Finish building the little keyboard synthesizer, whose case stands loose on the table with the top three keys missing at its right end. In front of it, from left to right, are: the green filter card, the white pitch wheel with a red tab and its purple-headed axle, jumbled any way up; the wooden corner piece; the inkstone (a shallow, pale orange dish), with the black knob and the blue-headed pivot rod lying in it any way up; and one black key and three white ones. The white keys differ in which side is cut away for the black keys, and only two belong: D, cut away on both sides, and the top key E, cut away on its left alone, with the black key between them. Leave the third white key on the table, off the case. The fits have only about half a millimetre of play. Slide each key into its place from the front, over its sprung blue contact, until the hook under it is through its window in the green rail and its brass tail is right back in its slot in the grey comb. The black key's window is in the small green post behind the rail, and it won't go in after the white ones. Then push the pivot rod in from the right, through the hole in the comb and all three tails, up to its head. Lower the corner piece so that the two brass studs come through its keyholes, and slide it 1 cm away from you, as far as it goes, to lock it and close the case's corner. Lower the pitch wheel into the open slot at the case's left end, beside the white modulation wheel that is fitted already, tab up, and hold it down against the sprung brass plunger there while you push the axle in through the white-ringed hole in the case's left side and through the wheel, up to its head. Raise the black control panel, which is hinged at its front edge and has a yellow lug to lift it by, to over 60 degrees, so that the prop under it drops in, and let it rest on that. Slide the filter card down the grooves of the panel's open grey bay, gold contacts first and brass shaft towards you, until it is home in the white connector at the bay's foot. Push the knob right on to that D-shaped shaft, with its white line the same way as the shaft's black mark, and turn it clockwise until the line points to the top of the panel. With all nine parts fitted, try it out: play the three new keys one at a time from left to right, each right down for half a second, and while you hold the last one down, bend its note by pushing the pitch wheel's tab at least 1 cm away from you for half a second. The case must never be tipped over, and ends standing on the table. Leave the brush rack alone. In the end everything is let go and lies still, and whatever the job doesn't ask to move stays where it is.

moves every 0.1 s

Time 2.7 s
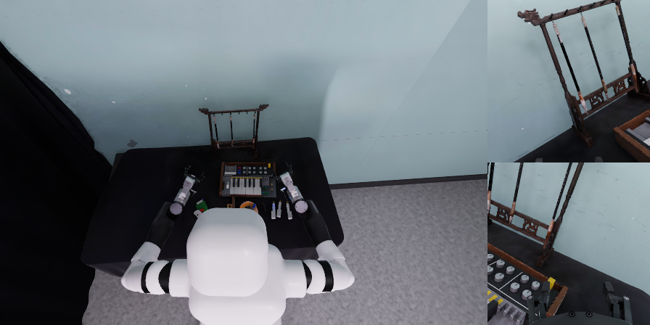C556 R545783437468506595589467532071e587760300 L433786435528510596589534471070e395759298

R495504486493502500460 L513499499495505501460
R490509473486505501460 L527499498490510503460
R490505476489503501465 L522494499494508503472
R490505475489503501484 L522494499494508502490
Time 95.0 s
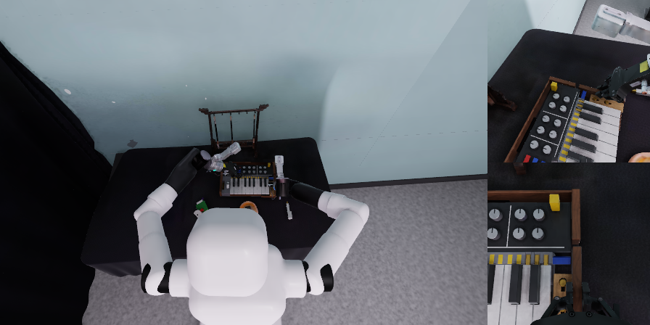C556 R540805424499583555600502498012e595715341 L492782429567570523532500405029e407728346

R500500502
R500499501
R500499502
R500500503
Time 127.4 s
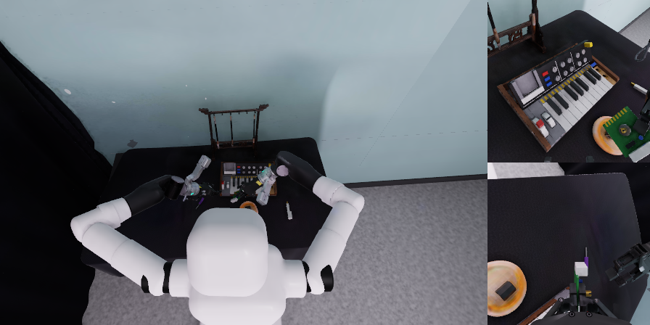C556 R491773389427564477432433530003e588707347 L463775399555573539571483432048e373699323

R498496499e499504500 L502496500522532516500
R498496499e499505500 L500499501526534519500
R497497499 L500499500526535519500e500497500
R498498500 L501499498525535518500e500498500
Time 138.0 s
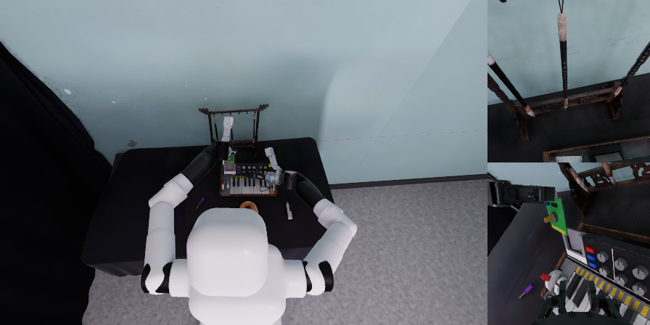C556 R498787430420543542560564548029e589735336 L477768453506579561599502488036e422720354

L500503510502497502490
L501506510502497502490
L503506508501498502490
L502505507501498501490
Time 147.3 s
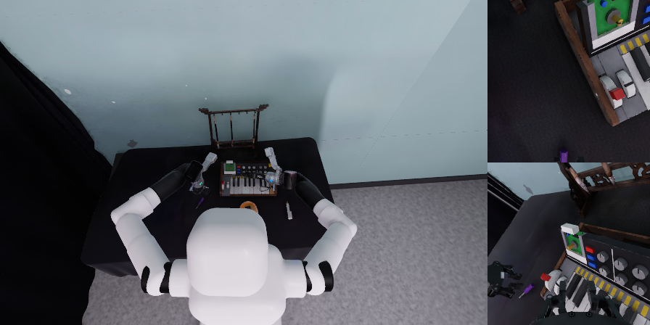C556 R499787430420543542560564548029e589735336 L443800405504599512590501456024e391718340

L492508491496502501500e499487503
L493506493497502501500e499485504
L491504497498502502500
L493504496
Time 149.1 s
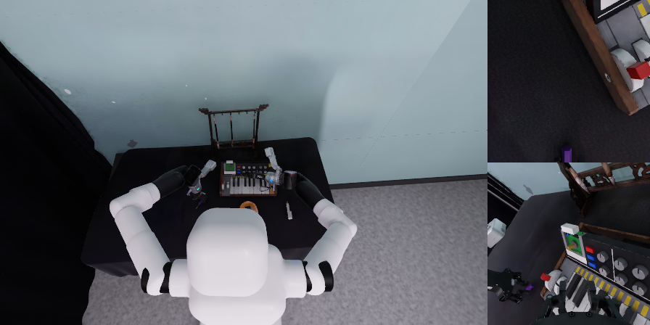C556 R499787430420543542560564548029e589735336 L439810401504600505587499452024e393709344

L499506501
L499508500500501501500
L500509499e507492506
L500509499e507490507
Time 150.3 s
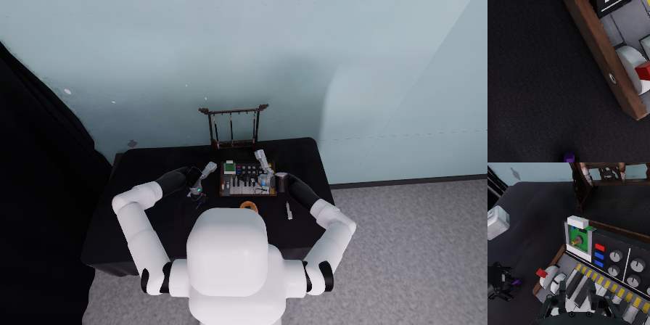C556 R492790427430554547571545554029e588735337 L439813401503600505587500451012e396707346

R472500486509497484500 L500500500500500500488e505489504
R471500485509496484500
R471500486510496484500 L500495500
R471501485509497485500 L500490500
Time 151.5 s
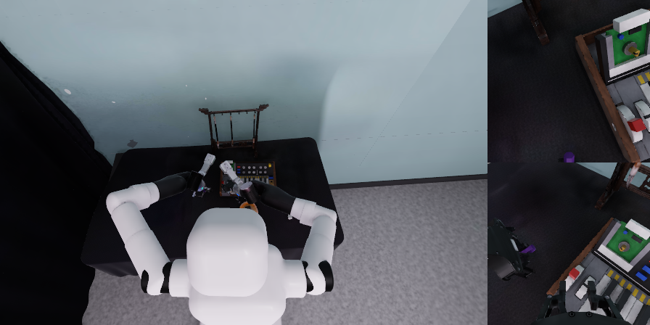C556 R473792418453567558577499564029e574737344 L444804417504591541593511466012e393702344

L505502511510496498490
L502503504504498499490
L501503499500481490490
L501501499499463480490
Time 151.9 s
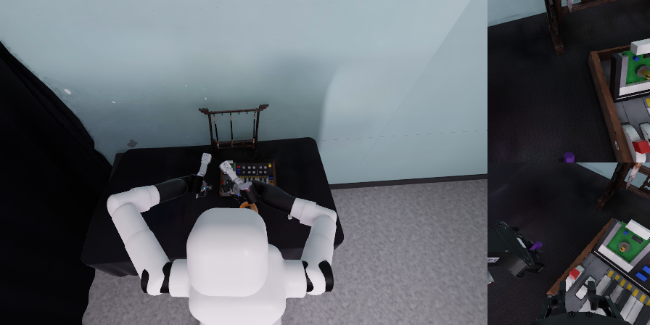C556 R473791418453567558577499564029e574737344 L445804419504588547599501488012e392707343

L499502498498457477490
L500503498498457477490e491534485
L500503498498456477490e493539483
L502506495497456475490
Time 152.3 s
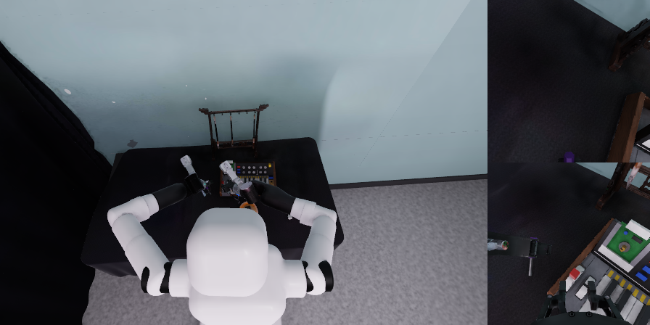C556 R473791418453567558577499564029e574737344 L445803420503588547586473544012e389717338

L503505496498457476490
L503504497498456476490
L505506495497456475490
L507506495497457475490
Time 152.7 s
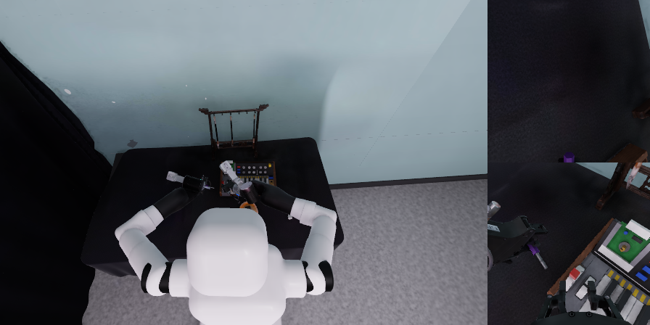C556 R473791418453567558577499564029e574737344 L443803420503588548519453586012e391737330

L509507498500475484490
L511509501503493494490
L509508504504499499490e513519492
L508507504504499499490e515521491
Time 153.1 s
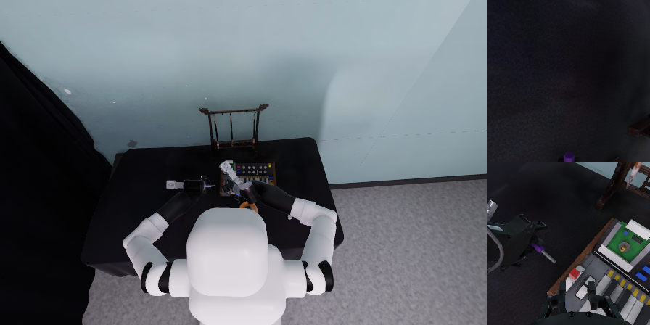C556 R473791418453567558577499564029e574737344 L444805422504585552502448585013e395746325

L510508501502499498490
L511504501
L513501501e513511498
L511500500e511510498
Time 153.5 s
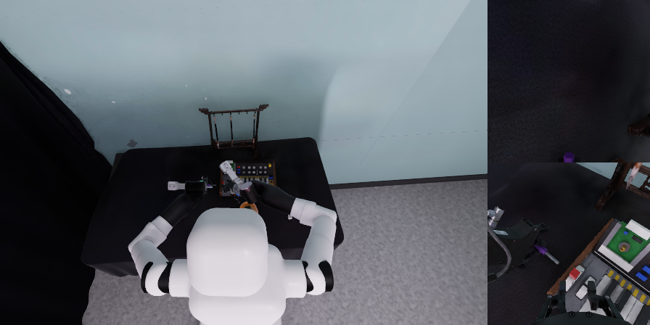C556 R473791418453567558577499564029e574737344 L446806422503584554501446584013e399750323

L511502498
L508500499
L508500500
L508500500
L508500500
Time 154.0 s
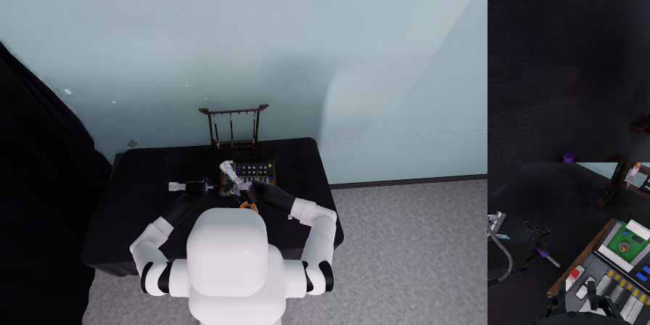C556 R473791418453567558577499564029e574737344 L447807422504585553501447585013e400751322

L505499500
L503499500
L502499500
hold
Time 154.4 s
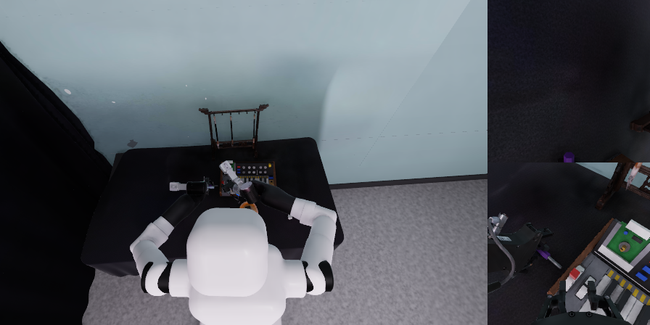C556 R473791418453567558577499564029e574737344 L448807422504585553501447585013e400751323

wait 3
R496504504
R493507507499500501500
R493507508
R495506507
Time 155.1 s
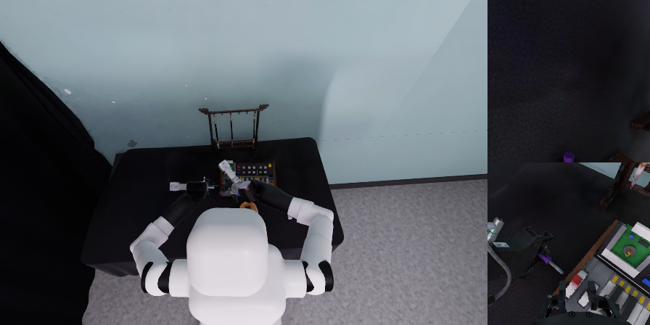C556 R471794420452567557577501564029e571737345 L448807422504585553501447585013e400751323

R497503504
R498503504
R498504505
R497505505
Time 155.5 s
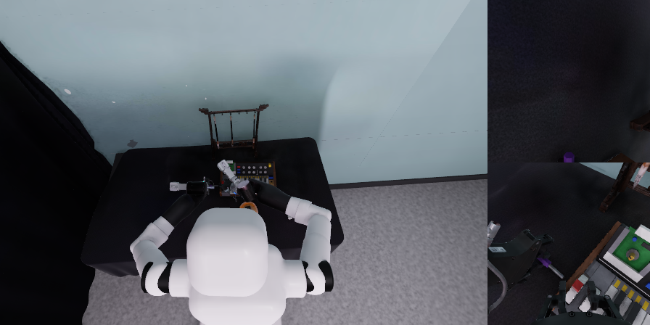C556 R469795421452567557577501564029e570738346 L448807422504585553501447585013e400751323

R497505505
R498504504
R499502503500500500494
R500500502500500500494
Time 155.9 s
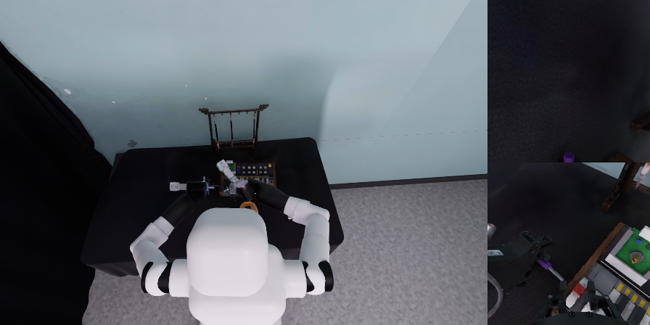C556 R468796422452567557577501564026e568738346 L448807422504585553501447585013e400751323

R501499502500500500487
R501500501500500500487
R502500501500500499488
R501501500500500499491
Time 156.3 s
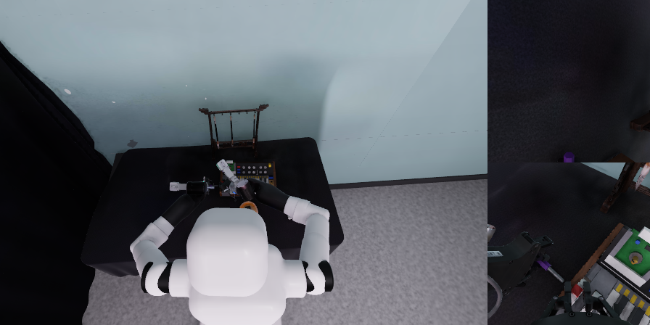C556 R468796422452567556576501564015e568738346 L448807422504585553501447585013e400751323

R501500501500500500494
R501500501500500500494
R501500501500500500504
hold
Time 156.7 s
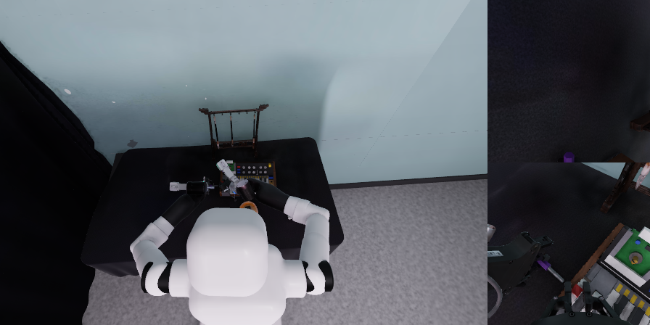C556 R468796422452567556576501565015e568738346 L448807422504585553501447585013e400751323

hold
hold
L504501501500499499490
R500500501 L508501501
R500502501 L508501501
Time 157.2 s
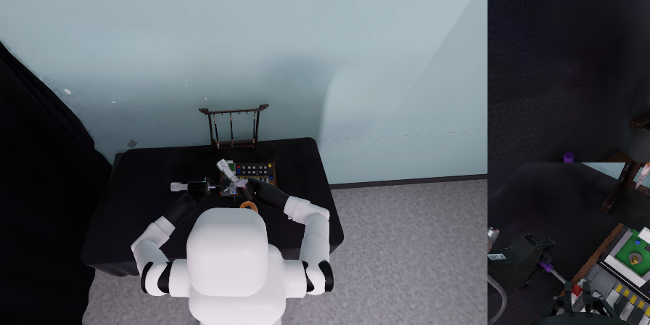C556 R468796423451567556576501565015e568737346 L450807422505584553500447585013e401752323

R500504501 L505500501e512511495
R500504500 L502501500e512512493
R500503499 L504504497
R500502499 L502504497
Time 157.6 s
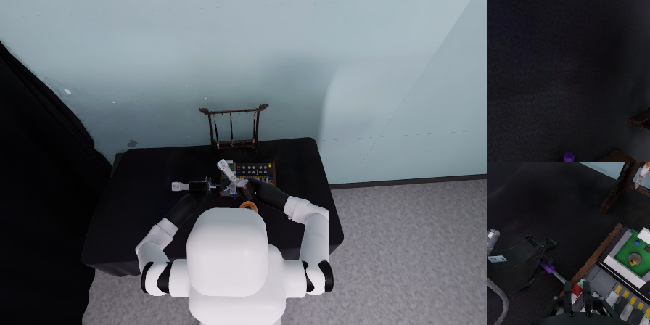C556 R468797423451567557576501564015e568738346 L450806422504584554500446584013e404754322

R500502499 L502502498
R500502499 L502502498
R500502499 L502501497e504505496
L502500498e505505496
L502500500
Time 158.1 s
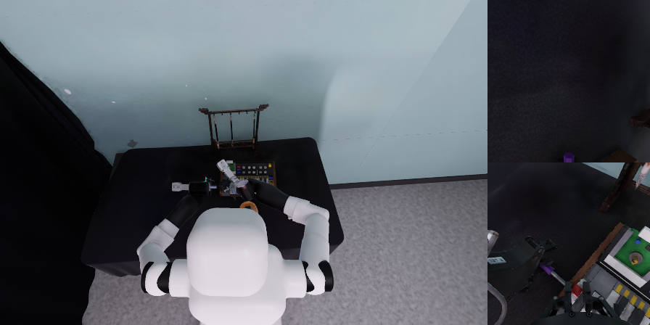C556 R468797423452567557576501564015e568738346 L450807422504585553500447585013e405756321

L502500501
L502500502
L501500501
L500501501
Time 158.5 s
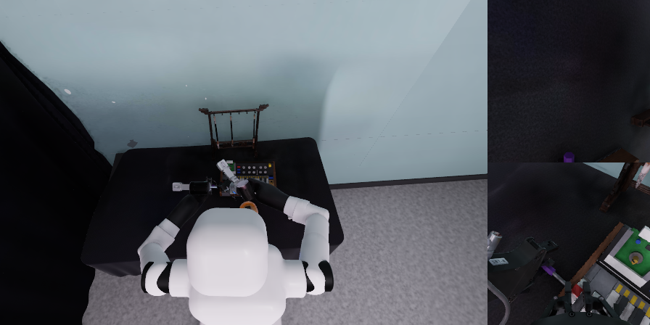C556 R468797423452567556576501564015e568738346 L451807422505585553500447585013e406756321

L500501500
L500500499
L502500500
L504499501
L504499500
hold
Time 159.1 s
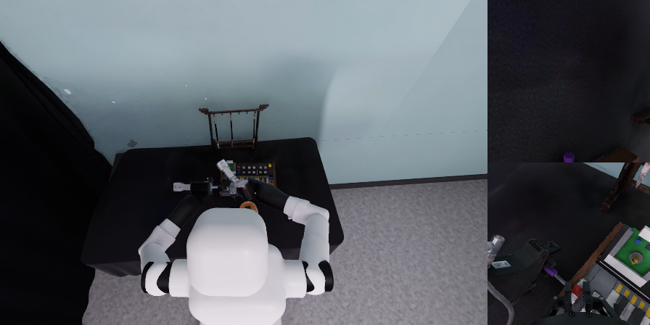C556 R468797423452567556576501564015e568738346 L452807422505585553500447585013e407756321

hold
hold
L502500501
L503500501
R500499500 L503500500
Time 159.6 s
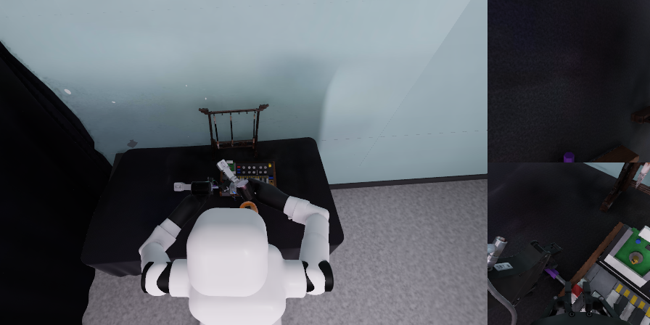C556 R468797423452567556576501564015e568738346 L453807422505585553500447585013e407756322

L502500500
hold
R500500501 L501500500
L501500500
R500501500 L501500500
R500500499 L502500500
L502500500
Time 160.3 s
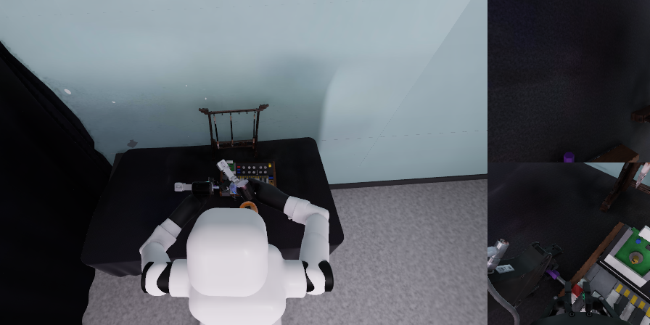C556 R468797423452567556576501564015e568738346 L454807422504584553500447585013e407756322

L502500500
R500499499 L502500500
R500500500 L504500501
L506500501
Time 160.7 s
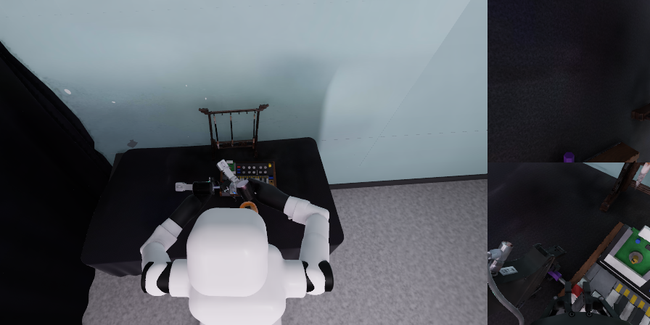C556 R468797423452567557576501564015e568738346 L455807422505585553500447585013e408756322

L504500500
hold
hold
hold
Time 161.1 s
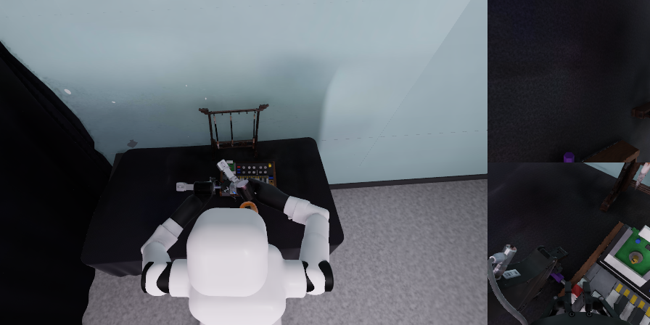C556 R469797423452567556576501564015e568738346 L456807422505585553500447585013e409756322

R500500500500500500514 L500501501501500500490
R500500500500500500513 L501501501501501499490
R502496498500500500510 L503501500
R503493496 L503501500
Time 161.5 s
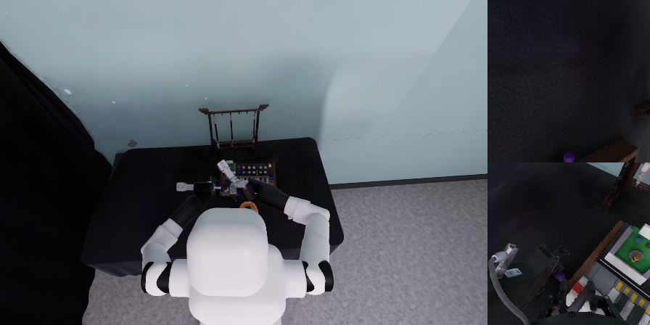C556 R469797422452567556576501565027e568738346 L456807422506584554501446584013e409756322

R503493498 L503500500
R502493498 L503500500
R503492498 L504501500
R503492498 L504501500
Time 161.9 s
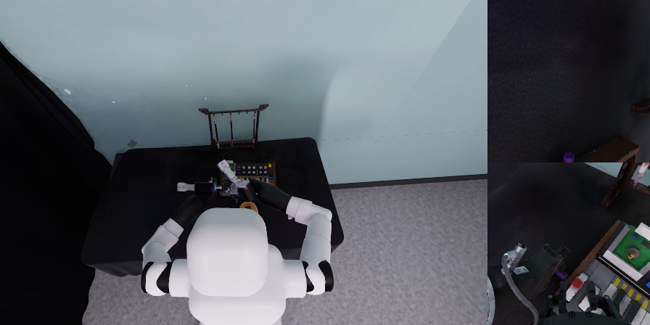C556 R470795421452567556576501565028e570737346 L458807422506584554500446584013e409757322

R502494499 L503500500
R501496500 L503500500
R500497501 L504500500
R500497501 L504501500
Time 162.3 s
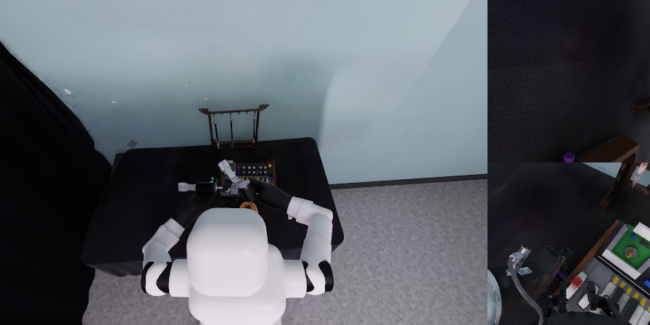C556 R471794420452567556576501565028e571737345 L459807422506584554500446584013e410757323

R500497501 L502501500
R500497501
R500498501
hold
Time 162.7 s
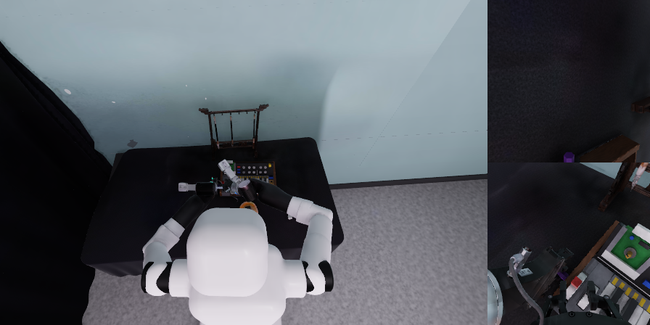C556 R470794420452567556576501564028e571737345 L459807422506584554500446584013e410757323

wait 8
L502500500499500500514
L502500500499500500513
L501500500500500500511
L498501500
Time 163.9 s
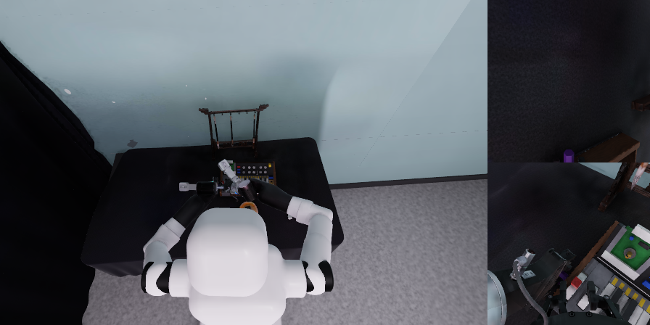C556 R470794420452567556576501564028e571737345 L460807422506584554500446584025e410757323

L498501500
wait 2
L495491494
L491481488
R511502490495497495508 L489473490505502499500
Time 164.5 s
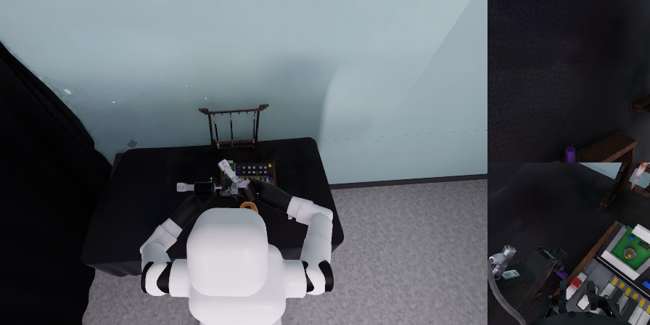C556 R470794420452567556576501564028e571737345 L458804419506585553500447585025e408756322

R522504480490493489508 L488471493508505498500
R527501479490492488506 L488474495509507497500
R527501479490492488500 L488474498511508496500
R527503478490492488500 L493486498509520510500
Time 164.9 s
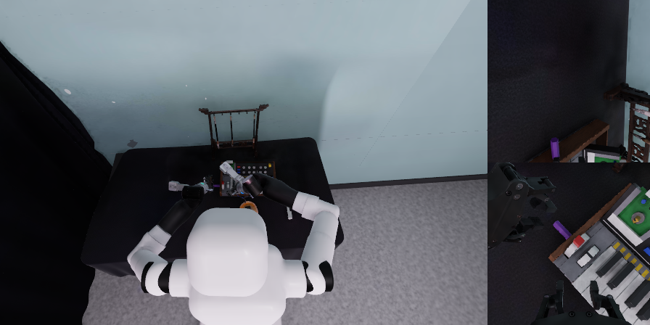C556 R480796410459582539569500572036e576731347 L454792418515576563505436577025e398755314

R527502478490492489500 L496497498507530525500
R516501488503475487500 L499499500507534529500
R505500499516458485500 L499497501507534529500
R502499500520451483500e494442518 L498498501507534530500
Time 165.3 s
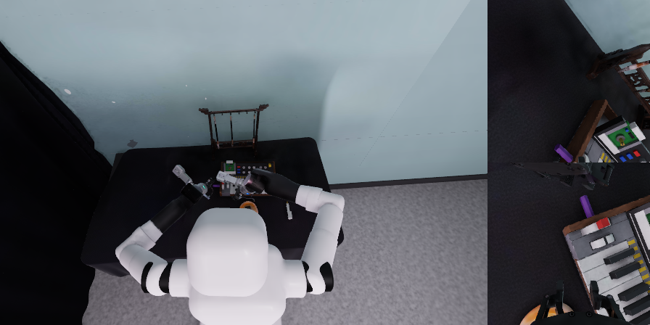C556 R486797405464589528529482594036e577717351 L453792417516576563568445548025e389746317

R504498501520452483500e490446514 L499498502508534530500
R516500492506468486500 L499498502507534529500e491484508
R526503480492485488500 L499498501506533528500e493485508
R518501489494495493500 L499498501504519516500
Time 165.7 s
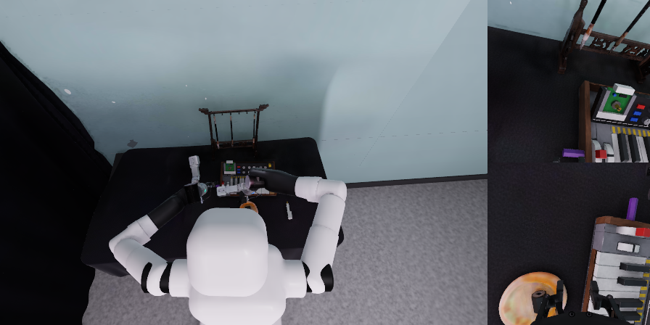C556 R491797399469593519487476596036e575703354 L453792417516575563596474506025e385739321

R518501489494495493500 L499499501504519517500
R524504481490493491500 L501499501506527523500
R518502488493495493500 L500498501504520517500
R514504491495496495500 L496492500504509505500
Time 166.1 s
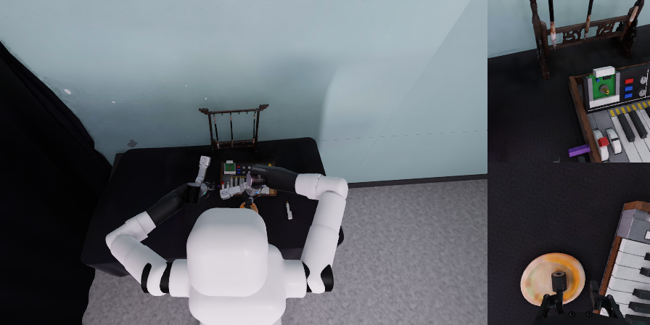C556 R498798393478597506477489597036e575698355 L452791417517575564597499476025e383734323

R514507489494495495500 L496487500506505499500
R514508490494495495500 L494487499506504499500
R510506493496496496500 L496491498504503499500
R506503497498498498500 L496492498504502499500
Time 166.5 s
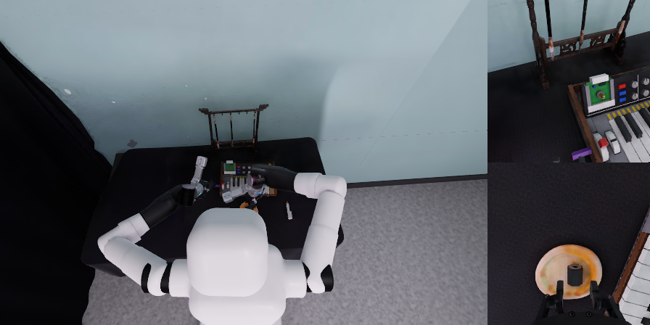C556 R503800389483598498471497596036e573697355 L450787417522570568596499471025e379731319

R503501499 L497492498504503499500
L497493498503503499500
L497493499503502499500
L498493500503502499500
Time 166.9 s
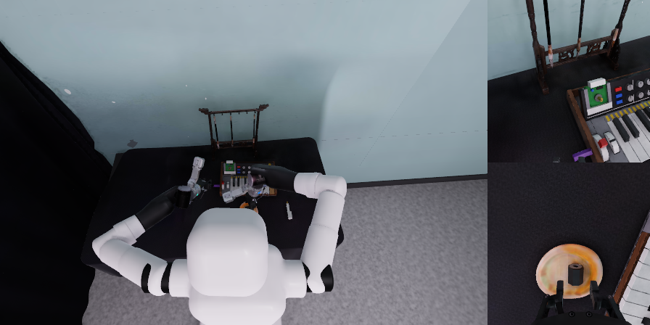C556 R503800389483598497471498596036e573697355 L449784417525566571594499467025e376729317

L498493499504502499500
L498494500503501500500
L500498499
hold
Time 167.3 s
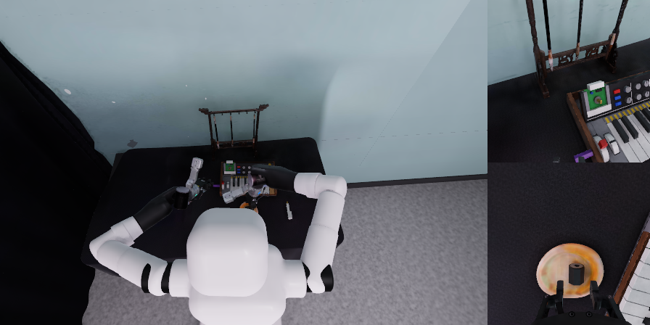C556 R503801389483599497471498596036e573697355 L449783416526564572594499466025e375728315

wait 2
R499508500
R498514501
R497517499
R497514499
